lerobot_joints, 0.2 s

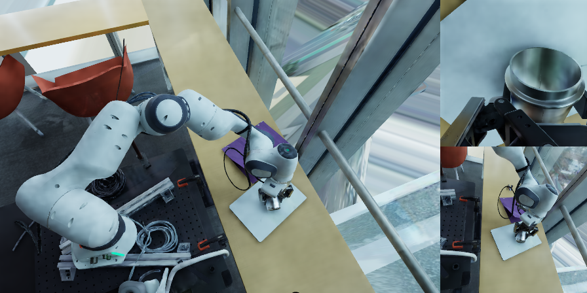R joints 46 75 -50 -95 62 134 72, 622 -36 41, -4 -18 -98, 98 -20 0, 66. Camera 290 -291 1107, 17 48 -86, 94 -33 0
{"j1.pos": 45.8, "j2.pos": 75.2, "j3.pos": -50.1, "j4.pos": -95.2, "j5.pos": 61.6, "j6.pos": 133.8, "j7.pos": 72.0, "grip.pos": 76}

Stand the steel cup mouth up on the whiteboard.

{"j1.pos": 45.1, "j2.pos": 75.3, "j3.pos": -49.7, "j4.pos": -94.7, "j5.pos": 62.0, "j6.pos": 133.8, "j7.pos": 71.6, "grip.pos": 30}
